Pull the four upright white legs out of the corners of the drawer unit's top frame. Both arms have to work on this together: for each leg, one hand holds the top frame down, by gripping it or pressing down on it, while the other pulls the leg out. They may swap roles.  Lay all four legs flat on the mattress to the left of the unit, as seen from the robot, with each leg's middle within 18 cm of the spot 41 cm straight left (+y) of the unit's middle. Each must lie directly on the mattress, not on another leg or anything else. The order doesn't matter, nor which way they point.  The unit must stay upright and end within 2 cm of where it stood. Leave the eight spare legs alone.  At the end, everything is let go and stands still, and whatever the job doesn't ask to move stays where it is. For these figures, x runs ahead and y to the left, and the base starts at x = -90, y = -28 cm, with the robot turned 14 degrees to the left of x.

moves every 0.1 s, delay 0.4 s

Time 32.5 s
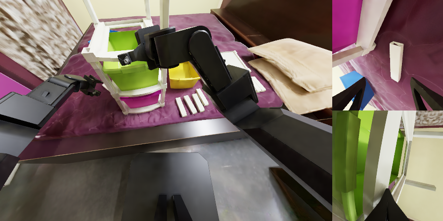C560 R477541342448538576480408532000e567560299 L388607362529573562450566445079e380549259

R502523500496501496500 L517449472510509485500
R502523500496500496500 L518451473508508485500
R502523500496500496500 L519449477505508484500
R502523500496501496500 L520450478502508483500
R502523500496501496500 L521450482501507483500
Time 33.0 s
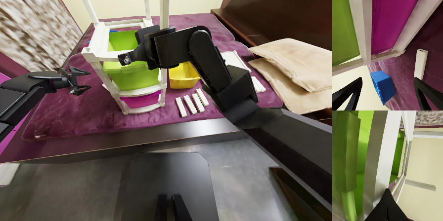C560 R477541342448538576480408532000e567560300 L395582348554548569465587466080e370542240

R502523500496500496500 L522454482498508484500
R502523500496500496500 L523456485496508484500
R502523500496501496500 L522456487494508485500
R502523500496501496500 L522455490493508486500
R502523500496500496500 L522449494494507487500
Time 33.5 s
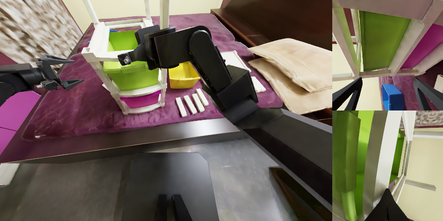C560 R477541342448538576480408532000e567560300 L404559337574527561491595469080e366534231

R502523500496500496500 L522449496494507488500
R502523500496501496500 L522454496492508488500
R502523500496501496500 L523456497491508488500
R502523500496501496500 L523461499489507489500
R502523500496500496500 L525464501488507489500
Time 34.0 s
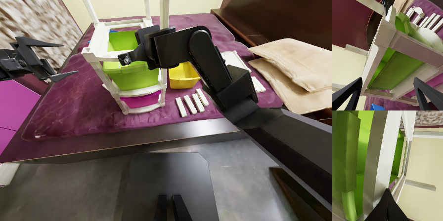C560 R477541342448538576480408532000e567560300 L415540331587516547511586451080e366530233

R501523500496500496500 L524464504487506490500
R502523500496501496500 L525466507486505491500
R502523500496501496500 L527467509486504492500
R502523500496500496500 L528474510486503495500
R502523500496500496500 L529480511487503497500
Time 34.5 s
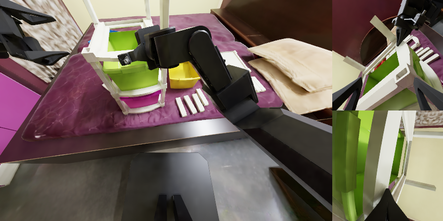C560 R477541342448538576480408532000e567560299 L428523327594510532517567428080e367529242

R502523500496501496500 L524484509490502497500
R502523500496501496500 L527487510490502498500
R502523500496500496500 L531486509488502498500
R502523500496500496500 L536485510490502499500
R502523500496501496500 L538488509490502500500
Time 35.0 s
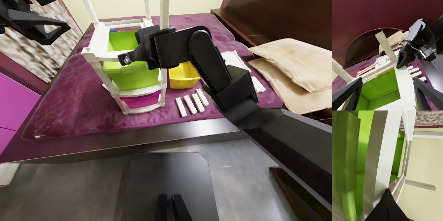C560 R477541342448538576480408532000e567560299 L442511330597508524518545413080e370523253

R502523500496501496500 L540490507491502501500
R502523500496500496500 L543489506492502500500
R502523500496500496500 L531489501495503500500
R502523500496501496500 L531492501495502501500
R502523500496501496500 L534491508493499500500
